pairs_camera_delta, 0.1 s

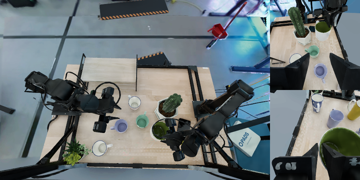R 141 256 653, -68 35 65, -16 -93 34, 8. L -77 104 569, 73 35 59, -13 91 -38, 39. Camera 932, 0 -41 -91

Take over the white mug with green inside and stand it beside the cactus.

R: position x=+34 y=+4 z=+13 rotation rx=+1.1 ry=-0.3 rz=-1.9 grip=-8 | L: grip=+1
